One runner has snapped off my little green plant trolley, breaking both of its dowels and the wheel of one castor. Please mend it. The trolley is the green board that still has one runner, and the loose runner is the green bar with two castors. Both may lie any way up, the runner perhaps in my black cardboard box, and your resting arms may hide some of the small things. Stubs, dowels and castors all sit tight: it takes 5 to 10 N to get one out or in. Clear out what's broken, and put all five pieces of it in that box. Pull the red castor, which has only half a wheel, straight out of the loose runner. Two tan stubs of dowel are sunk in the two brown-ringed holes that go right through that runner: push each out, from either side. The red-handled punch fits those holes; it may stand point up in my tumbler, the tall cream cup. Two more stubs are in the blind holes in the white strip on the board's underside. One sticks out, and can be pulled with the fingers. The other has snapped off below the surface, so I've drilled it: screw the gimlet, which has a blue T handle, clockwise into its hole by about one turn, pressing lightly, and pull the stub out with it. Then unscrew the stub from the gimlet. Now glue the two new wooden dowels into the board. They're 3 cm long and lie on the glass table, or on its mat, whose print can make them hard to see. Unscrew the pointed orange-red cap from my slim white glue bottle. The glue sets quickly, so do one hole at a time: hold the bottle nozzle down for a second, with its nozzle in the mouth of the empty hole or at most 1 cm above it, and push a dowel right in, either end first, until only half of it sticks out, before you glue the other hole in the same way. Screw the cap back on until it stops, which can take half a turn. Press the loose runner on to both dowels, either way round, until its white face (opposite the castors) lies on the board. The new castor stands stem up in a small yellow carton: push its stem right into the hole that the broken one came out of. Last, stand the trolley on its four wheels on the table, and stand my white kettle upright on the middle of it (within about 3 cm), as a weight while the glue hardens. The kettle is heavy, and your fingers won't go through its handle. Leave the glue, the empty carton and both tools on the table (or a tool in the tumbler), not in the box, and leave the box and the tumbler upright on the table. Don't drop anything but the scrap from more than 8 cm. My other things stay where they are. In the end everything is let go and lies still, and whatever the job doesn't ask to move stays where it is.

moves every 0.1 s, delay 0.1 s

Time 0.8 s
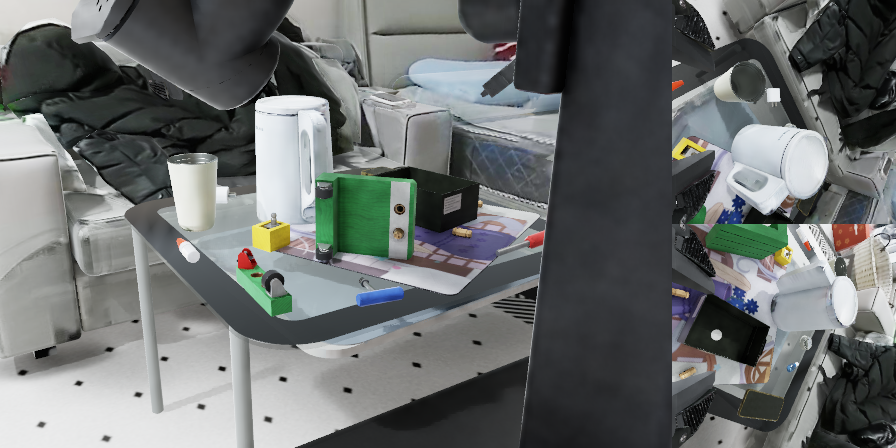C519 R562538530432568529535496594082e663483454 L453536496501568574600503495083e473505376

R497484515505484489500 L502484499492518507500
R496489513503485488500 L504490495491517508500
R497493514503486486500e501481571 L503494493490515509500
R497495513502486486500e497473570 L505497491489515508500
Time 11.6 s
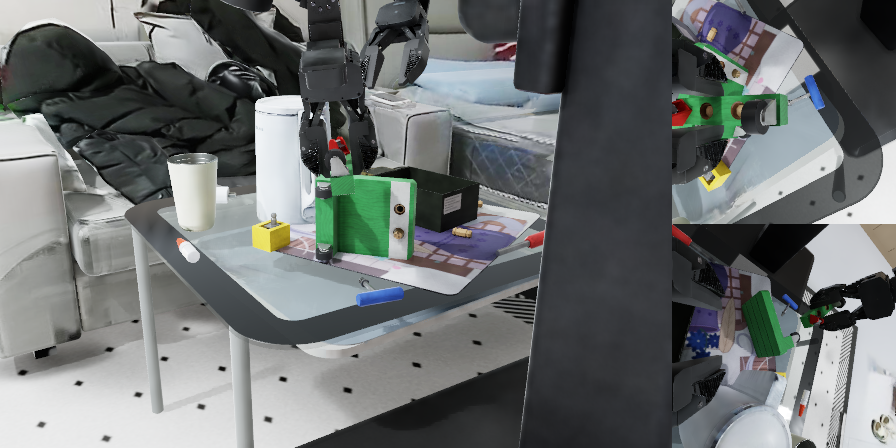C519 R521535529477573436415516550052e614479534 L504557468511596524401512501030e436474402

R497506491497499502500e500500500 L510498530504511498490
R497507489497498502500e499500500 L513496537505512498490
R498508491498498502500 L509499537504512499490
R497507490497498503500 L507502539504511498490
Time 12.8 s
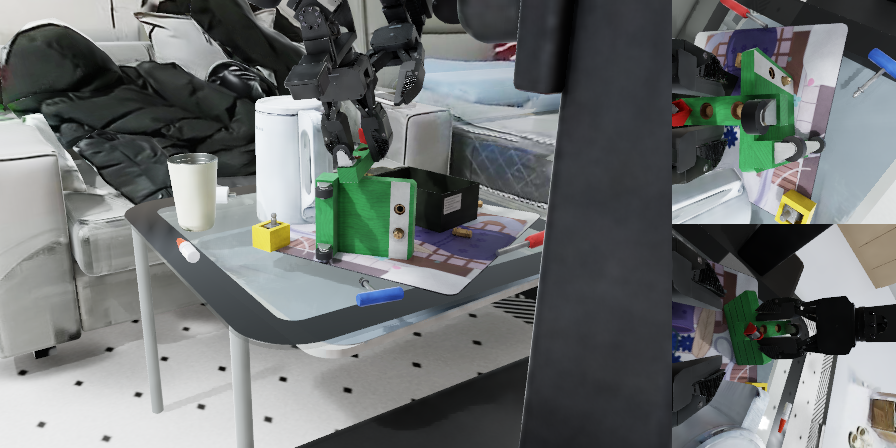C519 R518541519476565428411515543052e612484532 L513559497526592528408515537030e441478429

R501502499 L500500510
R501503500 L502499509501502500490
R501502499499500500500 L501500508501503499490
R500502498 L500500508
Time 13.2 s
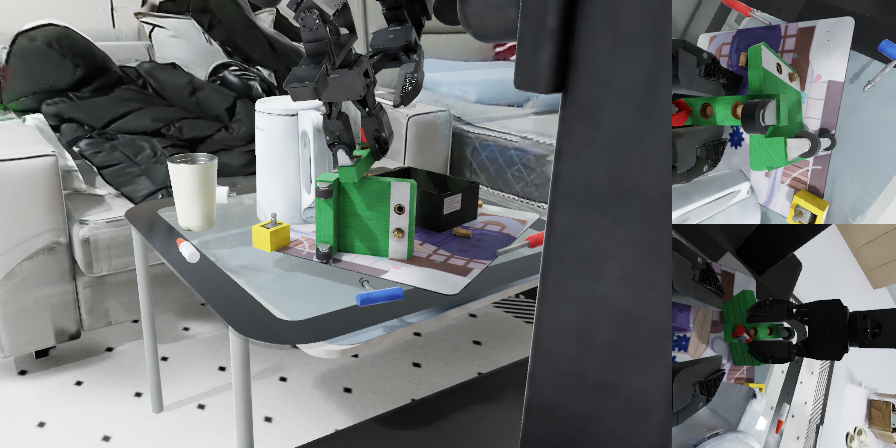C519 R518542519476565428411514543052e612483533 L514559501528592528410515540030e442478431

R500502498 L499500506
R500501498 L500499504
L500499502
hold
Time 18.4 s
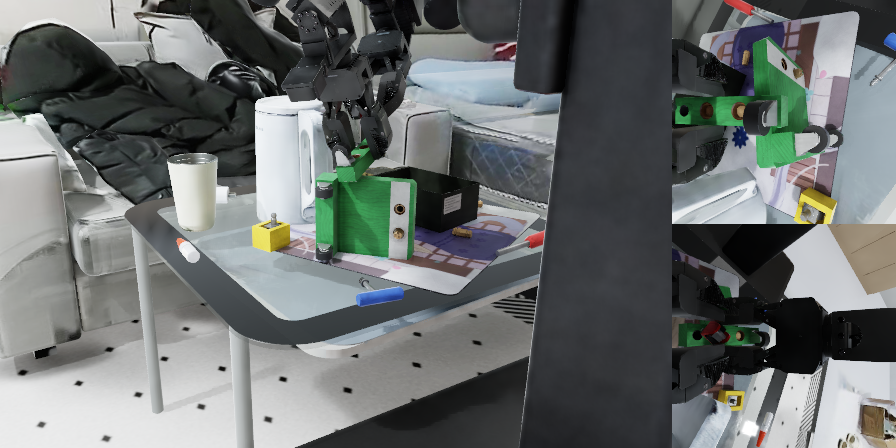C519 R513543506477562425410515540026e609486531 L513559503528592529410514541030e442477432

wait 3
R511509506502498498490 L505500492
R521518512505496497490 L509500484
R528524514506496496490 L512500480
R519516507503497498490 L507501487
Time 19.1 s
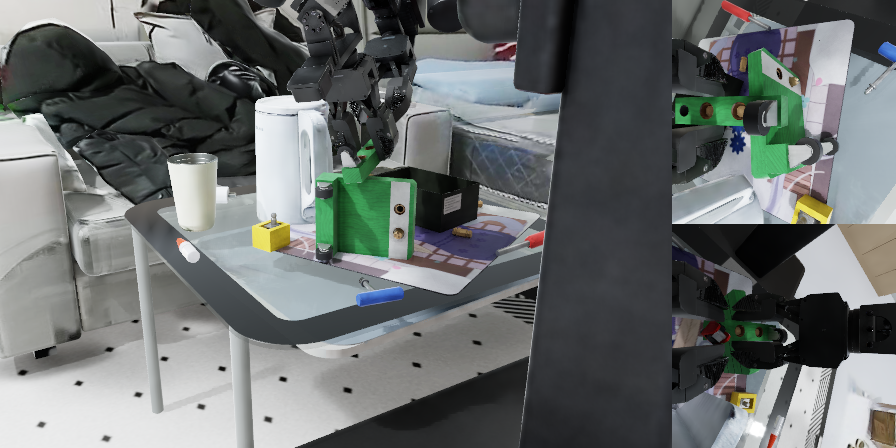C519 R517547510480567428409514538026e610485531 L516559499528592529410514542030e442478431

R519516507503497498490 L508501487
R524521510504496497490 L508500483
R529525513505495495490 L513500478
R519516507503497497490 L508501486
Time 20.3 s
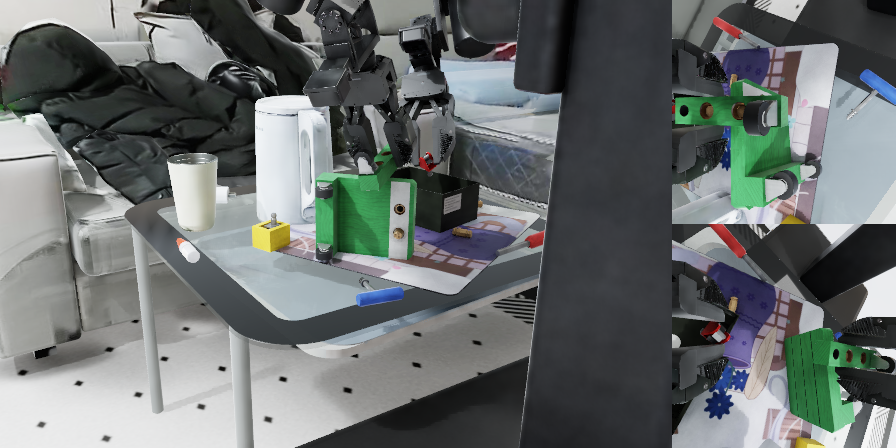C519 R542568525499581441405517526026e616484531 L522559490528592528410515542030e442481427

R515513505502498498490
R515512505502497498490
R516512505502498497490
R513510504502498497490
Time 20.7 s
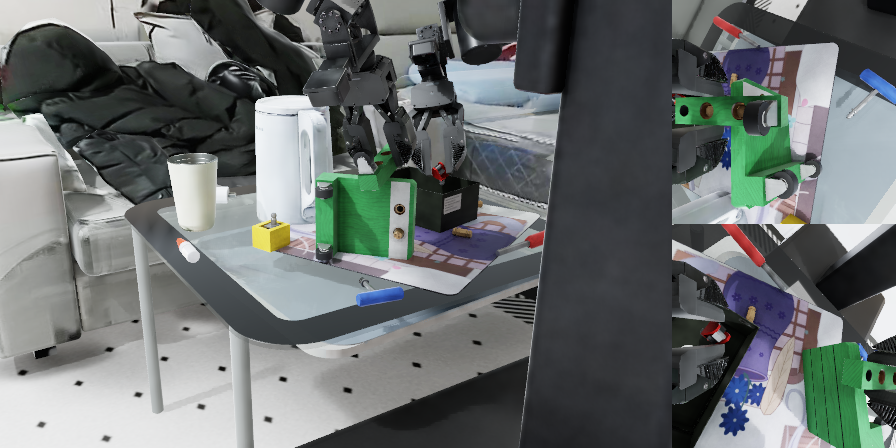C519 R548573528503583444405519523026e616484531 L521559490528592529410515542030e442481427

R510509502
R508507502
R507506501500499499490
R506506501501498499490
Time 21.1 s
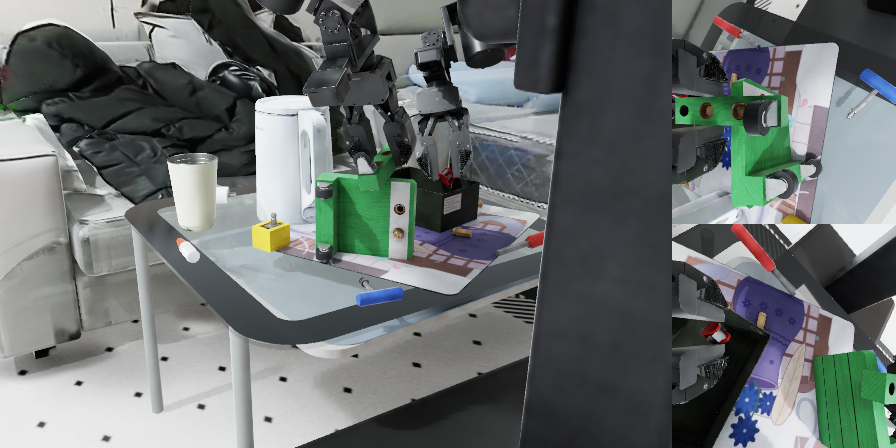C519 R551576530505584446405520522026e616485531 L521559490528592529410515542030e442481427

R506506500
R506506500501499499490
R505505499
R503503498e498497503
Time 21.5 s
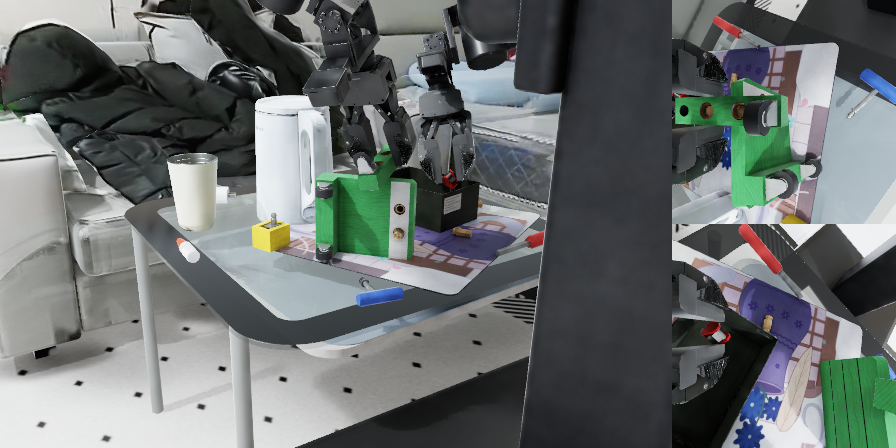C519 R553577531507585447405521521026e616485531 L521559490528592529410515542030e442481427

R502502498e497497503
hold
hold
hold
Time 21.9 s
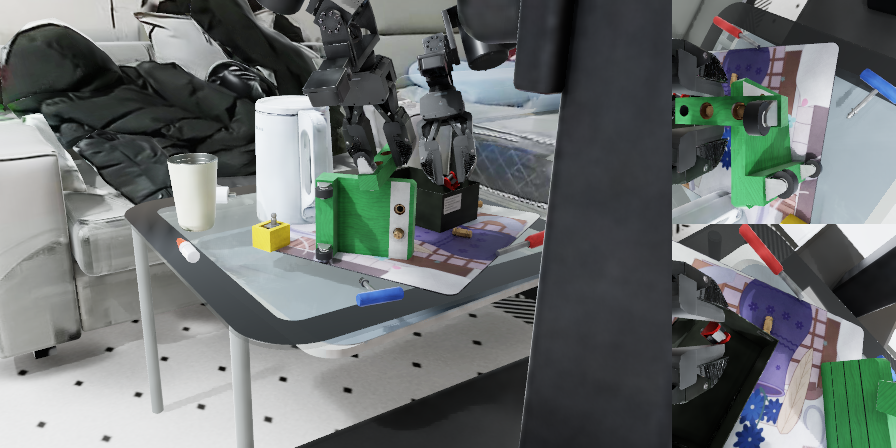C519 R553578531507585448405521521026e616484531 L521559490528592529410515542030e442481427

hold
R501500499499500499530
R500500499499500500530
R499500499500499500527
R498500499500499500512
hold
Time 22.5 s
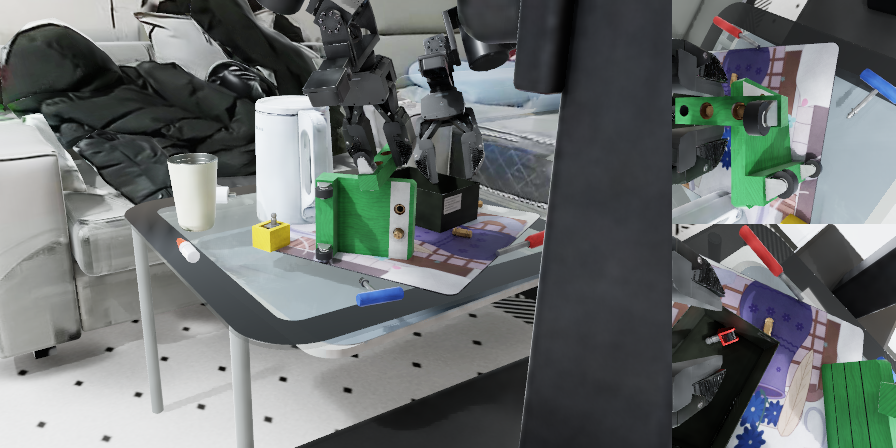C519 R554578531508584447405522521053e616484531 L521559490528592529410515542030e442481427

hold
hold
hold
R501490487505505497492
R501481474509509495492
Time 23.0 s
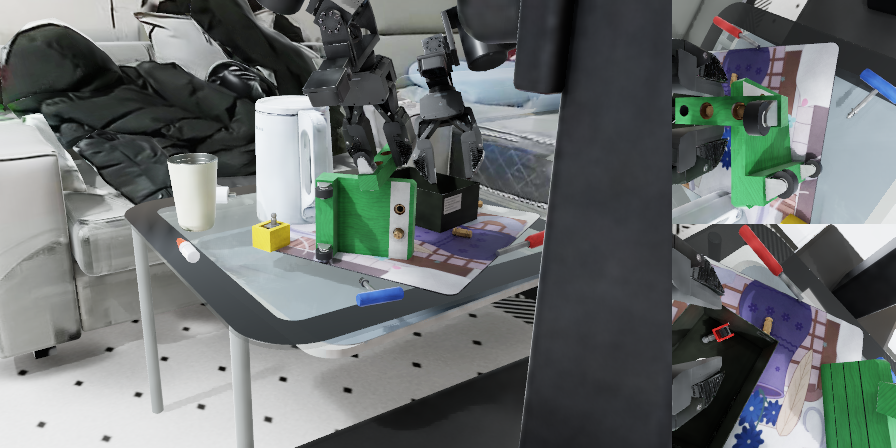C519 R554578530508585448405523523054e617483531 L521559490528592529410515542030e442481427

R499480462510509496493
R498486459511510496500
R500492470507506497500
R504494470507507497500
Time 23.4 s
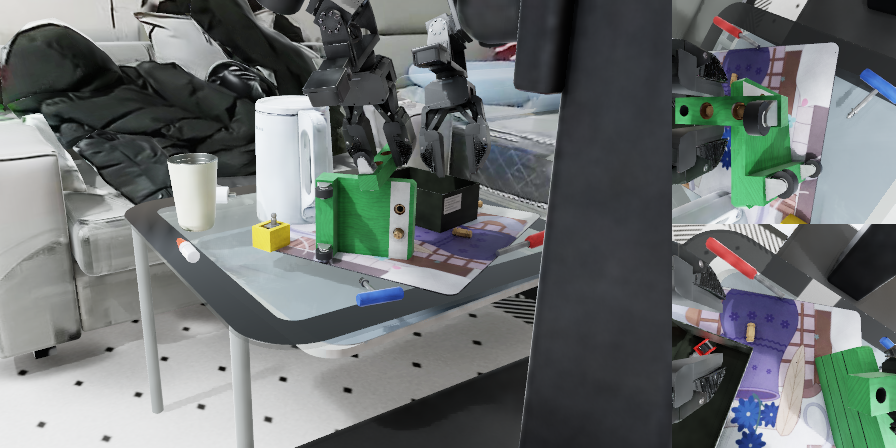C519 R554572519507592460412524540047e627480530 L521559490528592529410515542030e442481427

R509495472511512496500
R517498464511513496500
R522501468511513496500
R529506474510512497500
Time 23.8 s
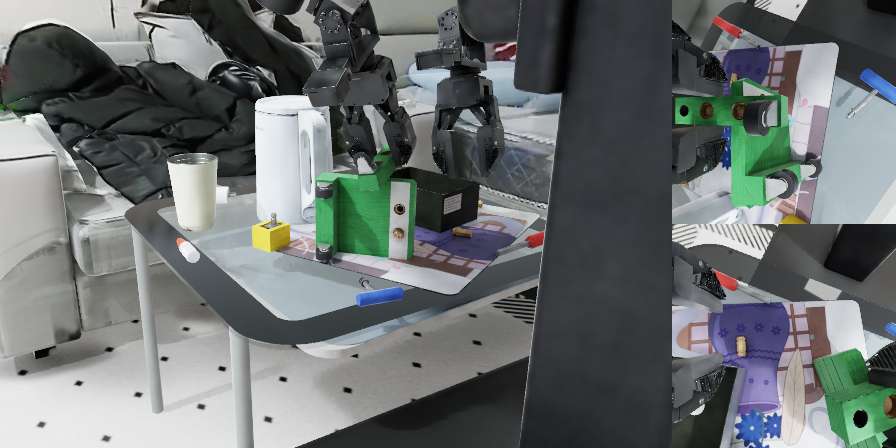C519 R559571510507597475422521559047e631481527 L521559490528592529410515542030e442481427

R532509478510511498500
R527508484507508498500
R527509486505507498500e515507484
R530512493507509499500e520506480
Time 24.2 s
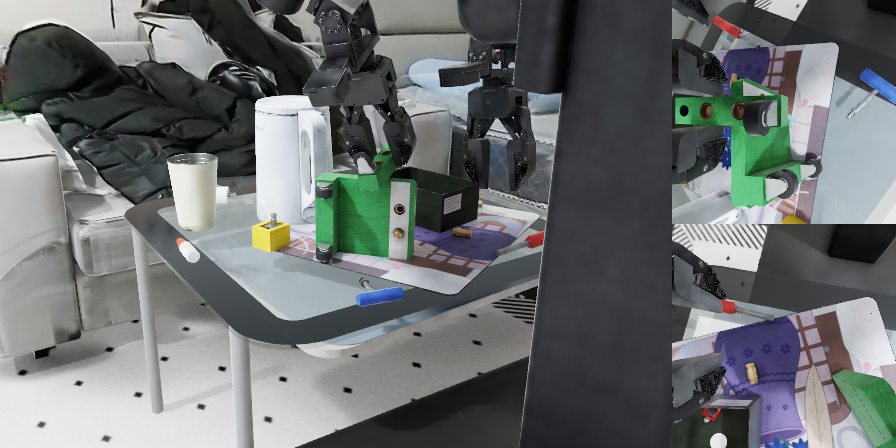C519 R569574503506599488432513572047e636484522 L521559490528592529410515542030e442481427

R534513489506510499500
R521507493504506499500
R516505495503504499500
R515506497504504500500
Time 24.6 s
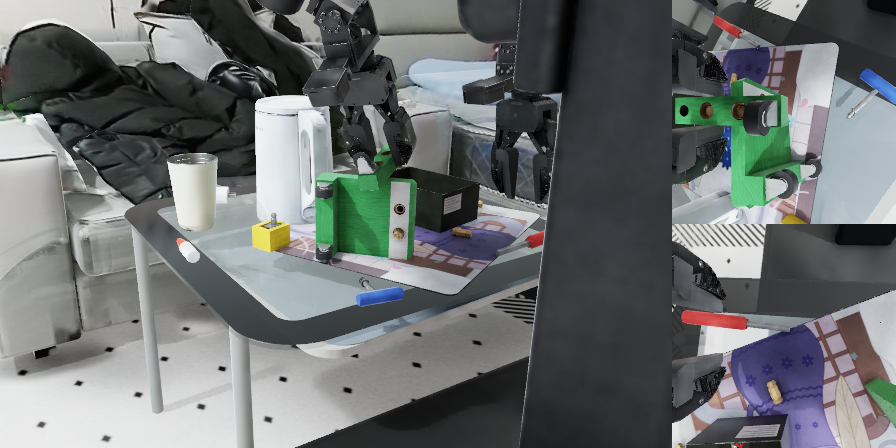C519 R580578501506600495440508580047e642486516 L521559490528592529410515542030e442481427

R518506495503505500500
R514504497503504500500
R511503498503503500500
R508502499502503500500e509503487
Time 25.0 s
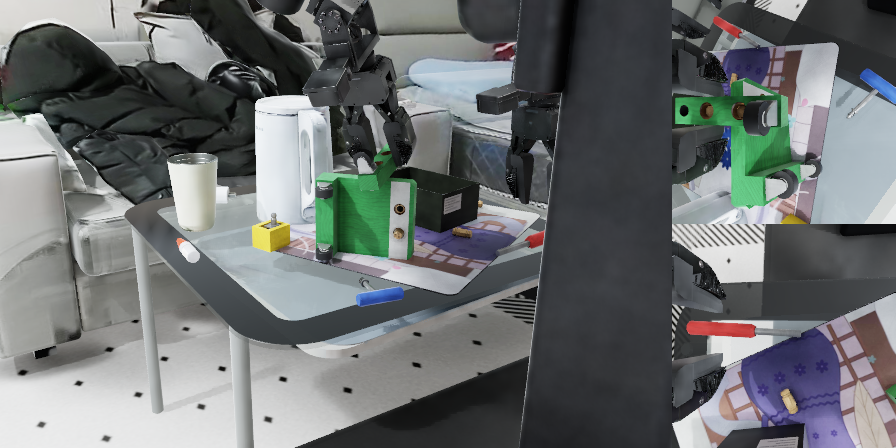C519 R585580500506600500444504583047e646486513 L521559490528592529410515542030e442481427

R508502499502503500500e510503486
R509504498
R508503499502502500500
R507502501502502500500
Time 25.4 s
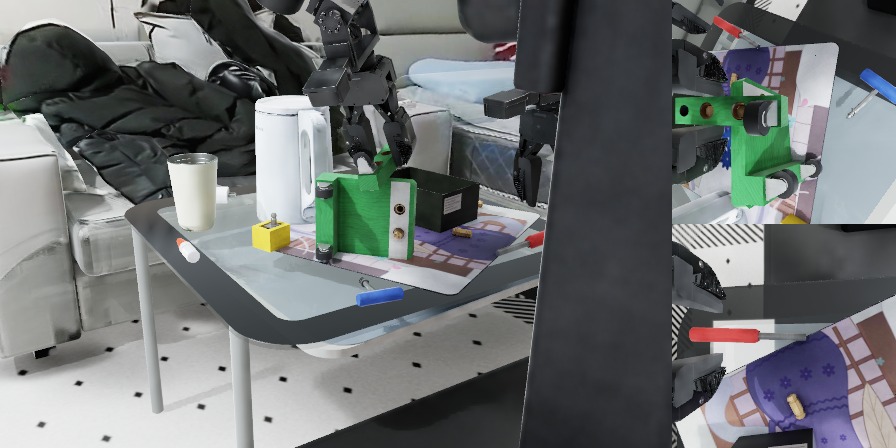C519 R588581500506600502447501585047e648487509 L521559490528592529410515542030e442481427

R505501500
R502500501
hold
hold
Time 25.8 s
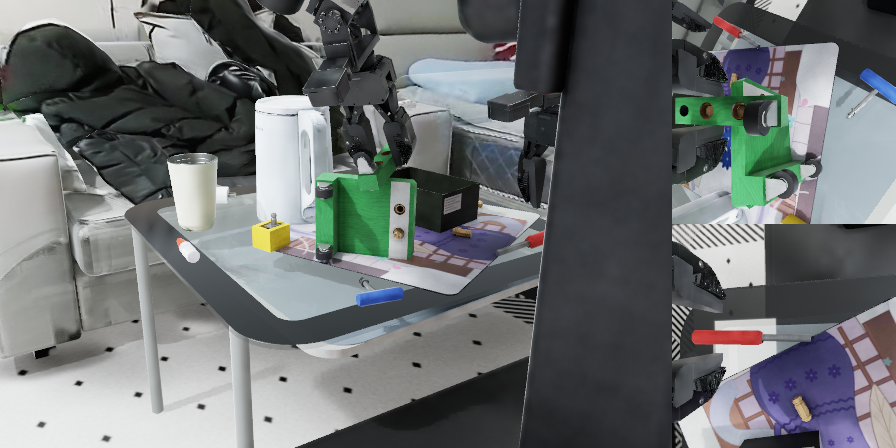C519 R589582499506600503448501585047e650487508 L521559490528592529410515542030e442481427

hold
hold
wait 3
R499511501
R499519502
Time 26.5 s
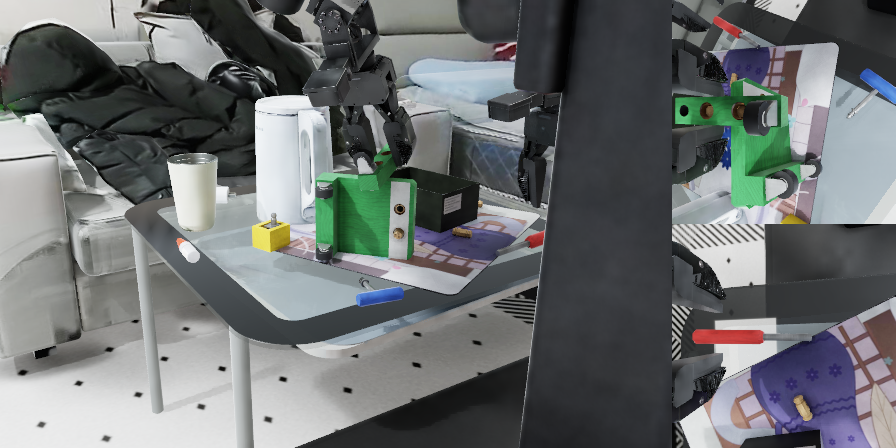C519 R589583500506600503448500585047e650487507 L521559490528592529410515542030e442481427

R500520503
R500517503
R500515502501501500500
R500512501e500508489
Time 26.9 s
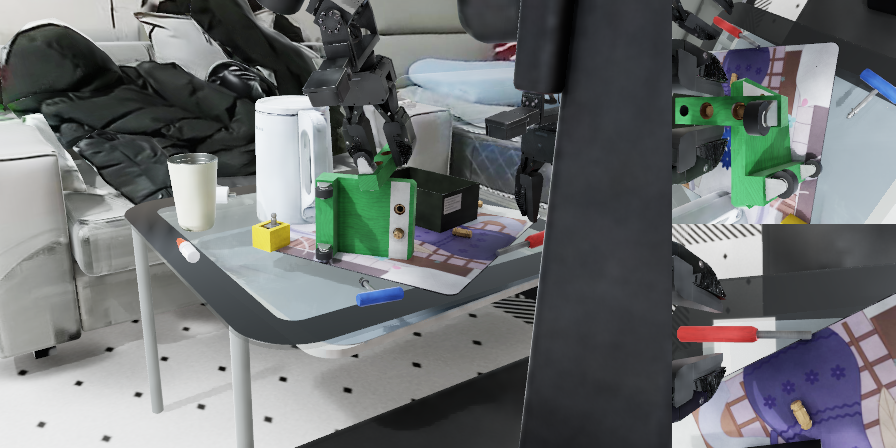C519 R589589501506600503448500585047e649489505 L521559490528592529410515542030e442481427

R500510500e501507489
R501508499
R501507500
R500508500
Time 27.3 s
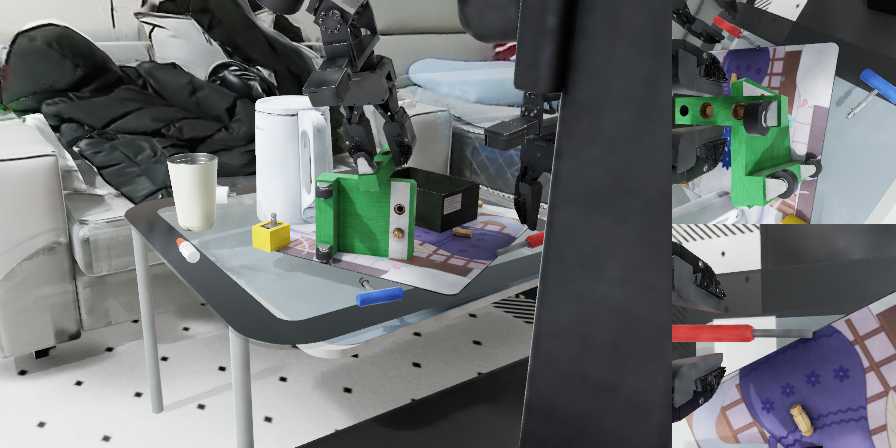C519 R589593501506600504448500586047e650491502 L521559490528592529410515542030e442481427

R500509500
R500506500
R500503500
Re501503495
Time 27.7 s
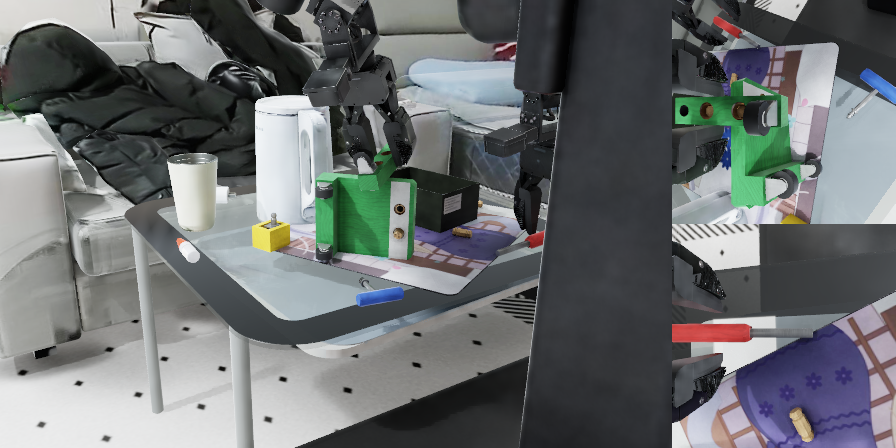C519 R589595501506600504448500586047e649492501 L521559490528592529410515542030e442481427

R499501500500501500460
R500501499499501499460
R500501499499500499461
R500501500500500500480
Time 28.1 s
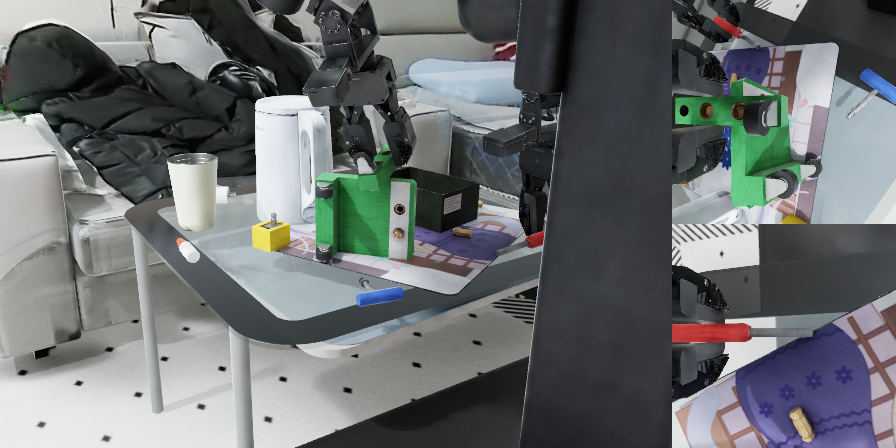C519 R589595501506600503449500586021e649492501 L521559490528592529410515542030e442481427

R500501500500500500479
R500500499500500500479
hold
hold
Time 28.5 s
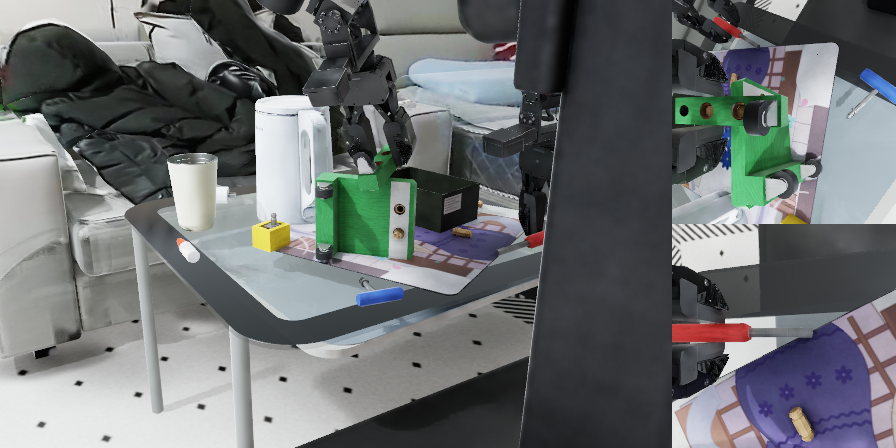C519 R589595501506600504449500586021e649492501 L521559490528592529410515542030e442481427

hold
hold
R500482502 L506484510501494495490
R500463505498500500490 L512467519501487490490
R495462517495499502490 L512469522501487490490
